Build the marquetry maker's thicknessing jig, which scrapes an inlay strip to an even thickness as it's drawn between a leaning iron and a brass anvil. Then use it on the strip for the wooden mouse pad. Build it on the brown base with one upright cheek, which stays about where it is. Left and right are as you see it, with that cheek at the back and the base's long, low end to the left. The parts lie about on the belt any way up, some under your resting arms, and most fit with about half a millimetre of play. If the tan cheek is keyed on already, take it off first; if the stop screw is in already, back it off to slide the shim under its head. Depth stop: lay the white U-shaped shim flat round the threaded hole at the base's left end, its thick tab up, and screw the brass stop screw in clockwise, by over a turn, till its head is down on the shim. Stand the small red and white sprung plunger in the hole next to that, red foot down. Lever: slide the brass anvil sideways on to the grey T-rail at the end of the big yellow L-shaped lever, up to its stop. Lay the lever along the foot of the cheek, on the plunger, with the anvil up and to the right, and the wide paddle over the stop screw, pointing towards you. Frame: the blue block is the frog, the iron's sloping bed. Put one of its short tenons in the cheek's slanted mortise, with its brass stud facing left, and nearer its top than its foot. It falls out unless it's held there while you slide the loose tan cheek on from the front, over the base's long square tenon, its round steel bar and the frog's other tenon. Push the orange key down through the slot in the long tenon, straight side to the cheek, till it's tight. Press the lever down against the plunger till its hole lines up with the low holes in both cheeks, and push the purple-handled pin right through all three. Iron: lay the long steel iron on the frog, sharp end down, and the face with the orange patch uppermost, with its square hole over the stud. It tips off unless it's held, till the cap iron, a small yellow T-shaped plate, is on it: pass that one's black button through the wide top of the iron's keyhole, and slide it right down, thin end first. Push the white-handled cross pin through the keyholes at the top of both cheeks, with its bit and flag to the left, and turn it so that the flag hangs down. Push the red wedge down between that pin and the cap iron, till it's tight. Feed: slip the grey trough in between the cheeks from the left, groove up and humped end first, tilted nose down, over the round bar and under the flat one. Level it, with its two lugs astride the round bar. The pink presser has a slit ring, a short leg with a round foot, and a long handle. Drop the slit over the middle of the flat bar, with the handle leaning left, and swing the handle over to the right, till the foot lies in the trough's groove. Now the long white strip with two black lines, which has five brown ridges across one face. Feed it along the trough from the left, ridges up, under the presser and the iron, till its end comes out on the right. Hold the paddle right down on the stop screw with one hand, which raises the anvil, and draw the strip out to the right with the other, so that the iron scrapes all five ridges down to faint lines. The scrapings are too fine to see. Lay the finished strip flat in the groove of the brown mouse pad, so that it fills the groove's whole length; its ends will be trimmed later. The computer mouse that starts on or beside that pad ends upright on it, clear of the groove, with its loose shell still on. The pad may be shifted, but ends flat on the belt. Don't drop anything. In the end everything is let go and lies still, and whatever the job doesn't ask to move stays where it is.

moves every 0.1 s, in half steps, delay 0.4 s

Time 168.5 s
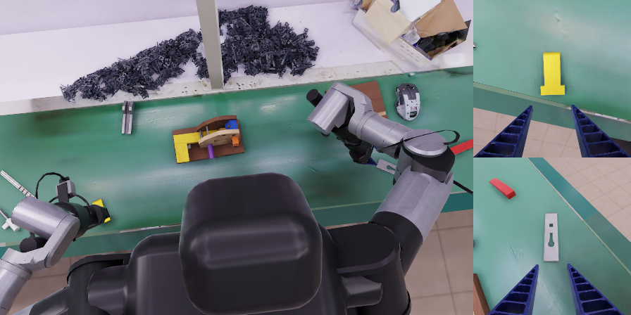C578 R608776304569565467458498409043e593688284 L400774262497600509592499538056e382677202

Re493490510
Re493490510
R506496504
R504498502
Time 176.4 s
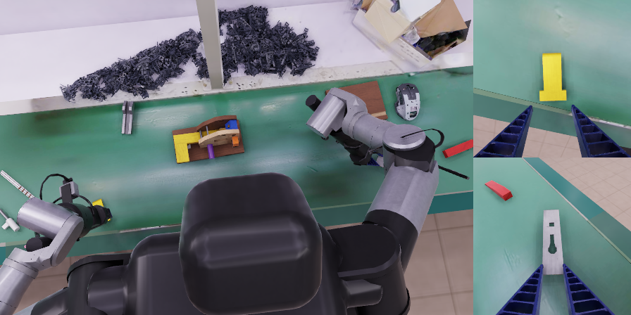C578 R612783303571561466457500410030e587690287 L400780262497600509592499538057e384681202

L500512504
L500514504
L500514502
L500508502
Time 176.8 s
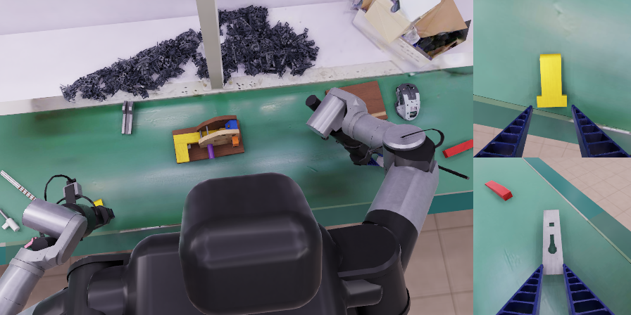C578 R612783303571561466457500410030e587690287 L401784262497600509592499538057e385685202

L500502502500498500460
L500500504500498500460
L500500502500500500460
L500500502500500500460
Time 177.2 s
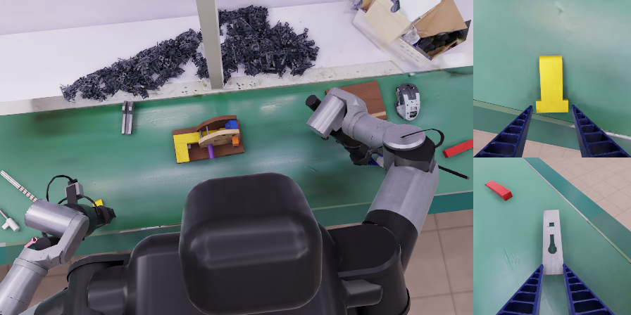C578 R612783303571561466457500410030e587690287 L401787262497600508592499538057e386687202

L500500502500500500460
hold
hold
hold
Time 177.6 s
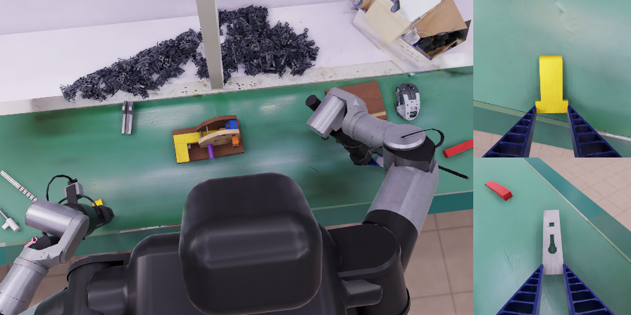C578 R612783303571561466457500410030e587690287 L401787262497600508592499539044e386687202

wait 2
R490478505 L500476498
R479456511 L502450496
R469462514505500512490 L502440500502502498490
R461476511507500521490 L504442502504502496490
R445472516510500533490 L509452513510500477490
R424466521515500545490e553432488 L518462523517498457490
R422460524517500547490e553428482 L504472524519494457490
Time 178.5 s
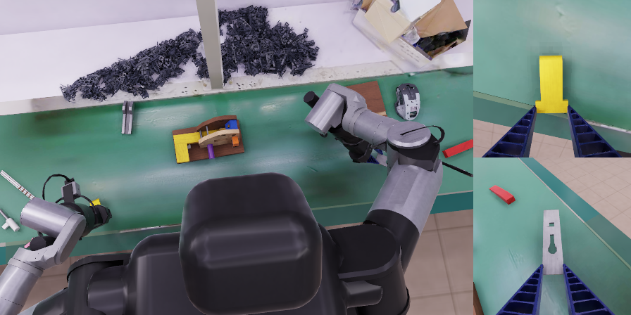C578 R609777304570562466456500410030e589686287 L401781262498600508592499539044e385683201

R418460522515500547490 L506478523517494455490
R412456524515500547490 L508480525517494453490
R410454524515500545490 L506480529517494455490
R408454521515500545490 L508478529517494453490
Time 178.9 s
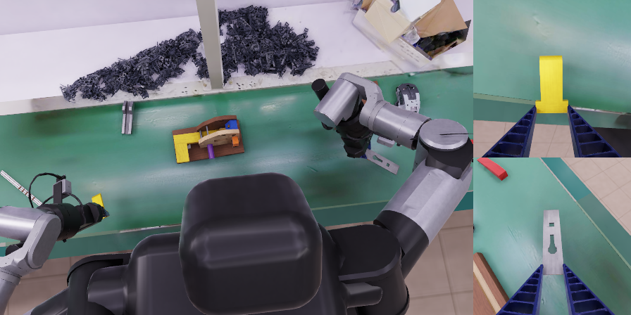C578 R597771307551581471455496411030e599675285 L405771265520596517589475537044e384676197

R410452524515502545490 L510478529517494453490
R410452524513502543490 L512478529517492453490
R410452524513502543490 L518478529515492453490
R410452524515502543490 L529476536511482455490e506530529
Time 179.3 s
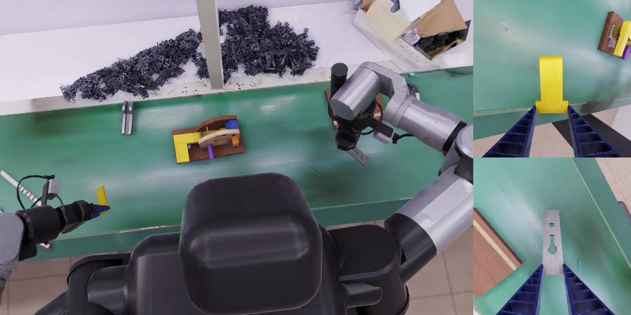C578 R578761312520596480457490410030e607665280 L409766269552580529573440533044e387681196

R412452524515502543490 L539474543507474456490e509522513
R410452522513500543490e512510479 L547478540503472460490
R410452522513502543490e509518483 L555472544503468460490
R408452523513502545490 L557468546503466460490
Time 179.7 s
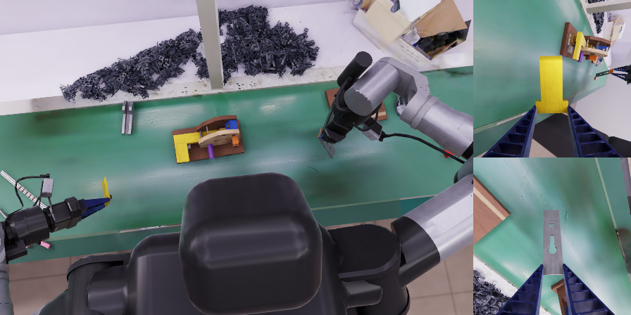C578 R559751317487599490460485410030e611661275 L413760276574553541545415528044e390693200

R410454522513502547490 L557468544503466460490e540528471
R416456522515504547490 L565466549497468464490e539516465
R422458520515504547490 L577468548486468465490
R421460516513502547490 L586464552476472472490
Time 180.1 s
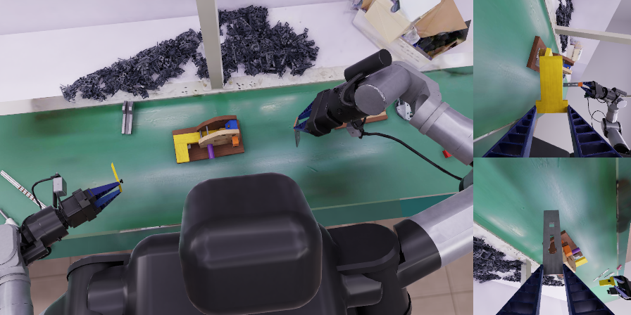C578 R540740322456590500464482408030e614662270 L423754285575528560510406532044e396699199

R422462520513504547490 L594466553463478481490
R441484516510504535490 L599462551459482485490
R457504511504502522490 L601462549459484485490
R473514506501502510490 L605464548457492487490e377418650
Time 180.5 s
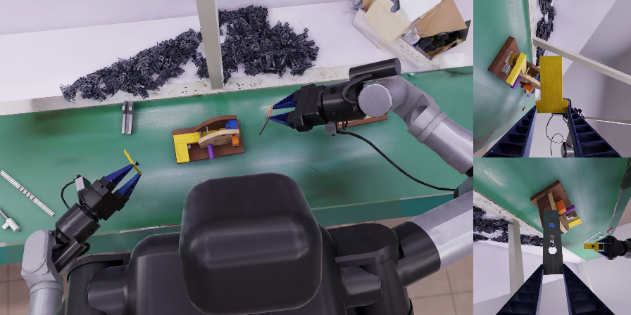C578 R522730326428568509470481406030e614668267 L436749297562515577477410537044e403702193

R486518503 L609466548455498489490
R494516500 L601476539454512493490
R496510500 L596480537454522495490e481402711
R498506502 L587482540454528495490e514392701
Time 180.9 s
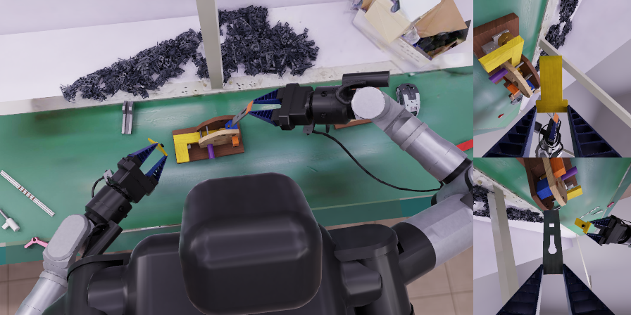C578 R510727328415550514474481405030e612680266 L454744309552534578459430558044e392693200

R498504500 L579486538456530497490e539386685
L551486538468522500490e542400639
L555484544464524499490e577374652
L569482547458528497490e625362659
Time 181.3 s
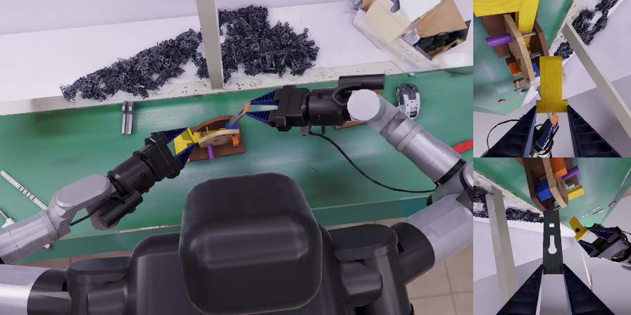C578 R509729329415550514473481406030e611682267 L473741315561552560459455579044e380676238

L559488540464526499490e623394627
L539486547476520502490e600434583
L518492535488510503490
L513500515492506499490
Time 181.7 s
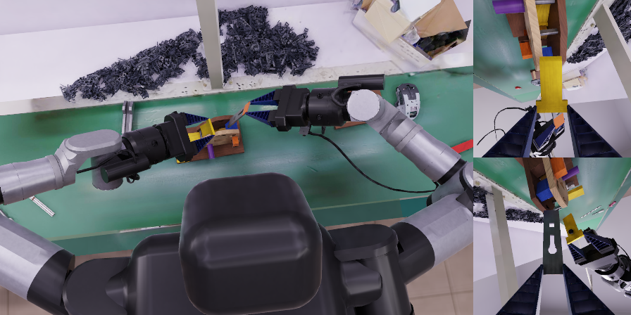C578 R509729329415550514473481406030e611682267 L487739320572561534471480594044e389660265

L510498507496504498490
L506498504498502500490
hold
hold
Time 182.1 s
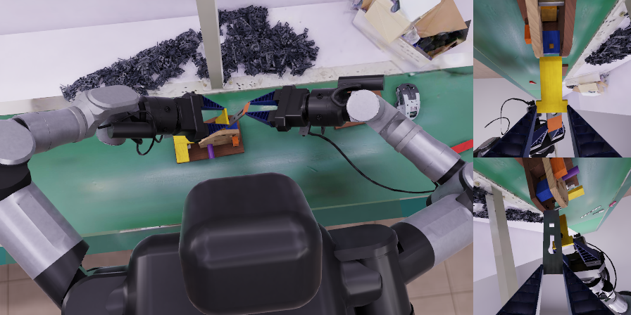C578 R509730329415550514473480406030e611683266 L495737326575565514483498599044e406648281

hold
hold
R500504500
R498508500
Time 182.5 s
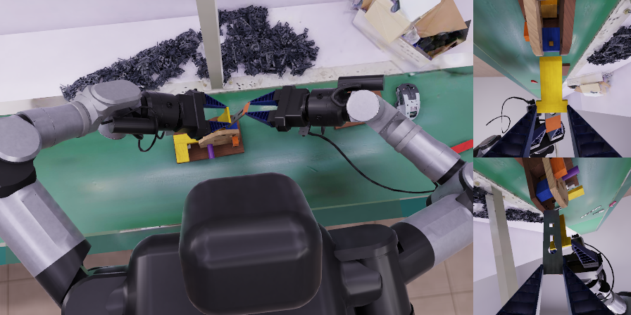C578 R509730329415550514473480406030e611683266 L496737327575565512484499599044e408648283

R498510500500502502490
R498510500
R498510500
R496510502
R496512500
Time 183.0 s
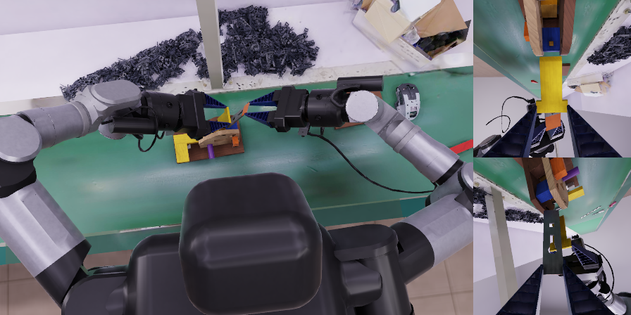C578 R508731328414550514473481406030e610683266 L496737326575565512484499599044e408648283

R496510500
R498508500504490500490
R500508500508480501490
R500506502510478503490
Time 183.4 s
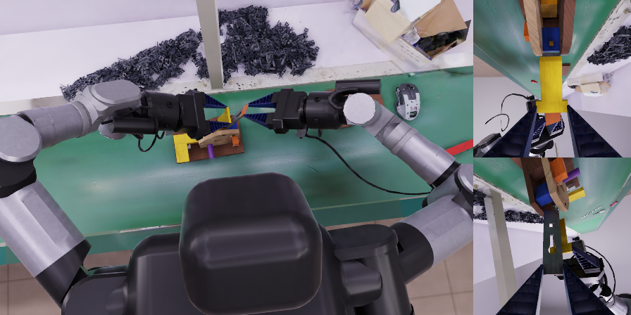C578 R507733328414549515472480406030e609685266 L496737326575565512484499599044e408648283

R500506502510478503490
R500506502508478501490
R500504502508476501490
R500506502510476503490
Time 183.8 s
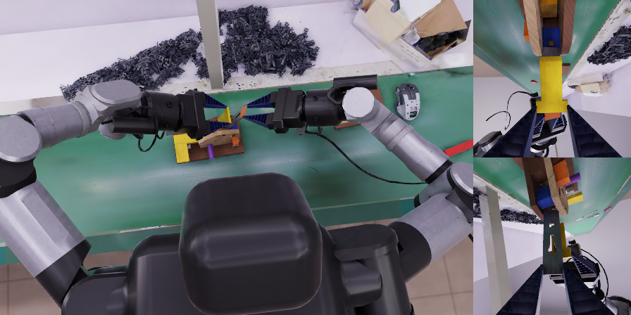C578 R507735328413548509482485403030e607688268 L496737326575565512484499599044e408648283

R500508502510478503490
R500508502508478501490
R500508502508478501490
R498510502504488500490
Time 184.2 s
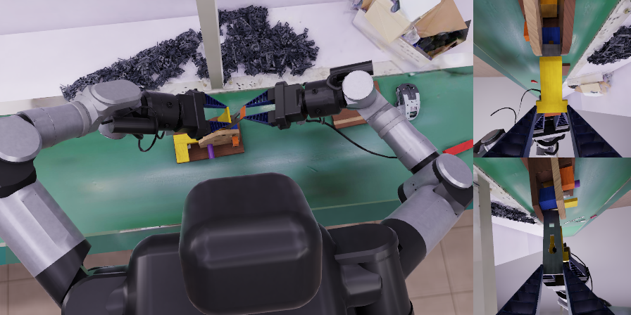C578 R507736328412547497499493400030e600691274 L496737326575565512484499599044e408648283

R496512500
R496510500
R494510500
R494512500
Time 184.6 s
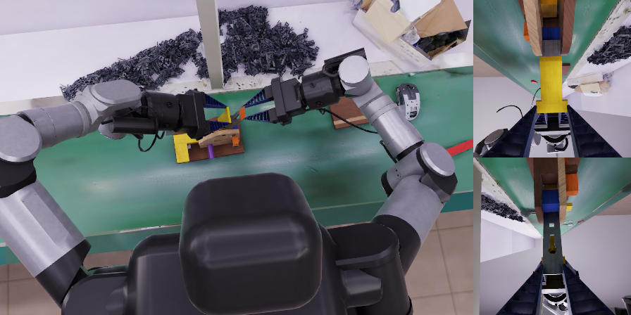C578 R506738328412546487514499401030e594693279 L496737326575565512484499599044e408648283

R494510500
R496510500
R494512500
R494510500
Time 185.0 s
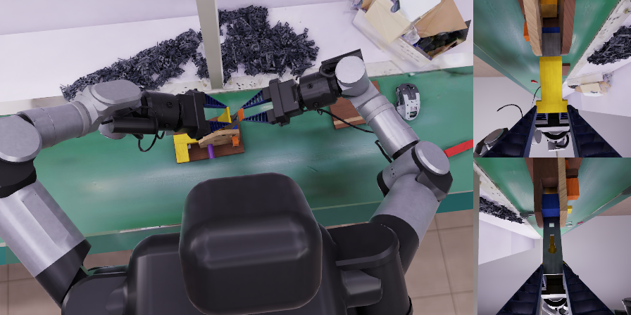C578 R505740328412546486515499401030e592694280 L496737326575565512484499599044e408648283

R496510500
R496512500
R494510500
R498504500
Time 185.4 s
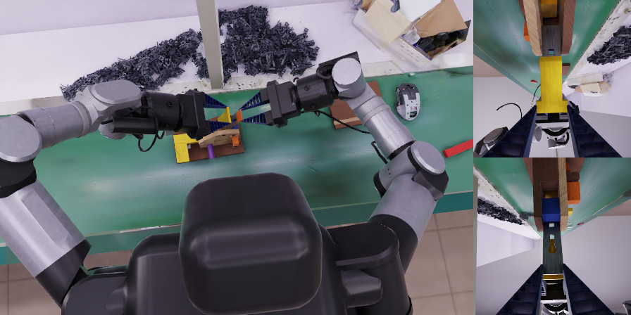C578 R504743328412546486515499401030e591695280 L496737326575565512484499599044e408648283

hold
hold
hold
R502500500
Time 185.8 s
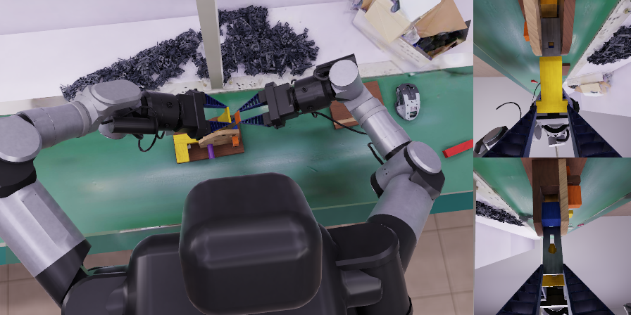C578 R503745328412546486515499401030e589696280 L496737326575565512484499599044e408648283

R502502500500500498490
hold
R502502500
hold
R502504500
R502504500
R500504500
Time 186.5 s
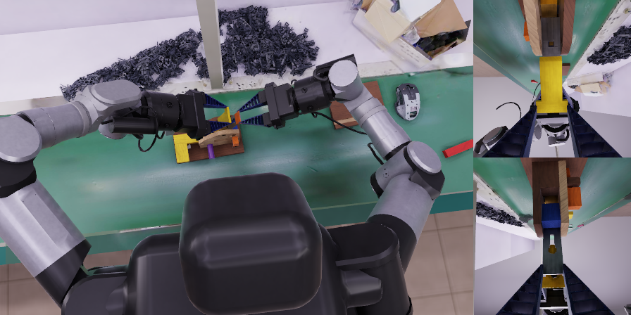C578 R503745328413547486515499401030e589696280 L496737326575565512484499599044e408648283

R500504500
R500506500
hold
R498504500
R500502500
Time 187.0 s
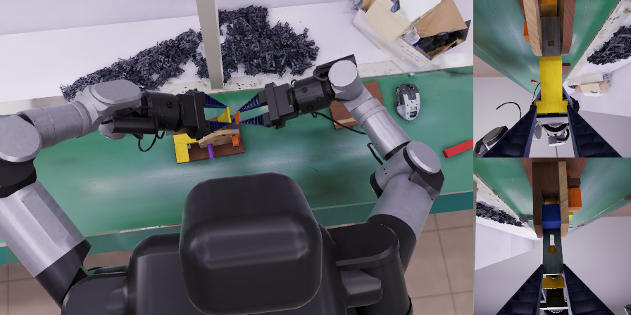C578 R503746328413547486515499401030e589696280 L496737326575565512484499599044e408648283

R502502500
hold
R504502500
R506500500
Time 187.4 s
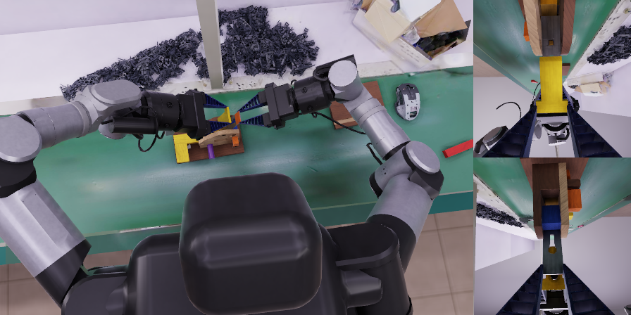C578 R503746328413547486515499401030e589696280 L496737326575565512484499599044e408648283

R506500500500500502490
R506500500
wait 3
L502502496508504503490
L507504490516508503490
L507504486518508503490
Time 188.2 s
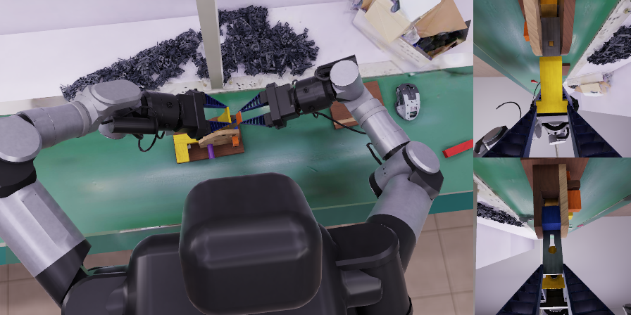C578 R504746328412546486515499401030e589696280 L496737326575565512484499599044e408648283

L507504484516506503490
L509504485516508503490
L509504485518508503490
L507504486518508503490
L507504484518508503490
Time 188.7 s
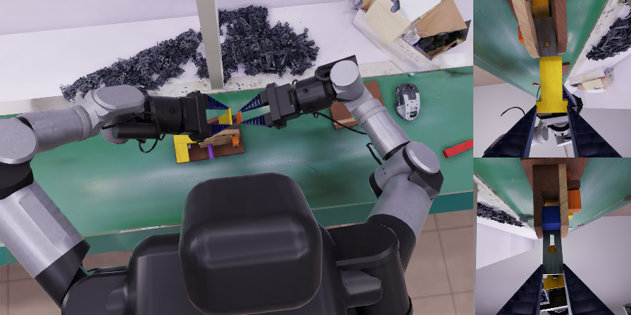C578 R504746328412546486515499401030e589697280 L497738326574565516489487599044e406649282

L507504486516508503490
L505508490508504503490
L500510496
L500514496
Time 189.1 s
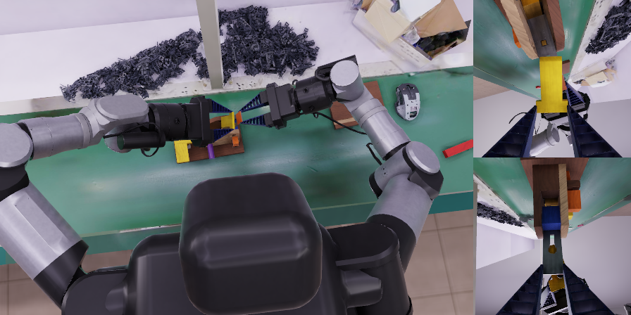C578 R504746328412546486515499401030e589697280 L499738323573565521496473596044e404651281

L502514496
L500514498498498500490
L498512496496498500490
L498508502488494497490
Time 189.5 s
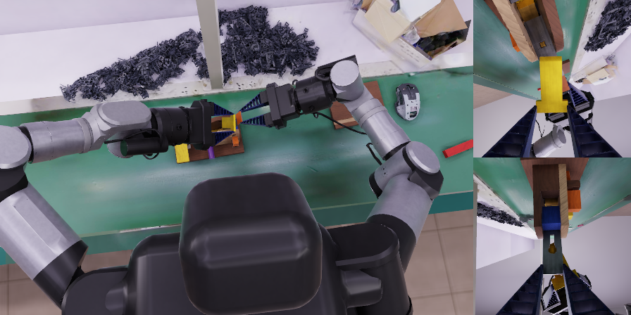C578 R504746328412546486515499401030e589697280 L499740322573565523499468595044e403653280

L497506508482492497490
L497506510480492499490
L497504510480490499490
L497504510480490497490
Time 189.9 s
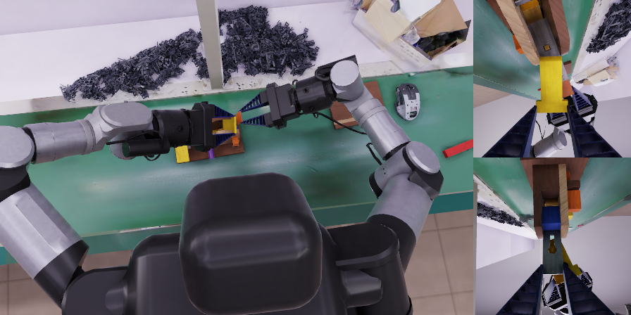C578 R504746328412546486515499401030e589697280 L500742322573565522497471596044e404654281

L497506510480492497490
L497506510480492499490
L497504510480490499490
L498508506488494499490
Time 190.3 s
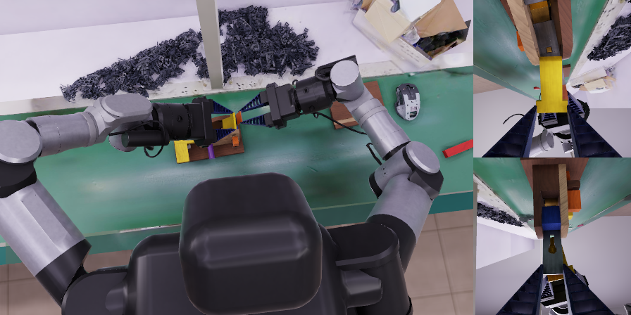C578 R504746328412546486515499401030e589697280 L499742325573566518490485598044e407653283

L498514500
L498516500
L498516500
L500516500
